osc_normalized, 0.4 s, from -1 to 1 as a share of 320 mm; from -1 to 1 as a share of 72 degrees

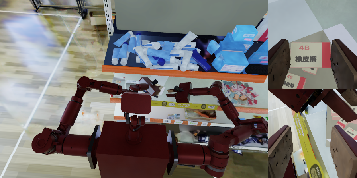R 412 -216 141, 22 82 -53, 94 -32 -10, 31. L 507 -143 87, 54 -56 -62, -74 -67 -4, 32. Camera -167 -1 1029, 55 2 -83, 7 -100 2

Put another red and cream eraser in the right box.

[0.000, 0.000, 0.000, 0.000, 0.000, 0.000, 0.23, 0.016, -0.010, -0.067, 0.071, 0.077, -0.115, 0.33]
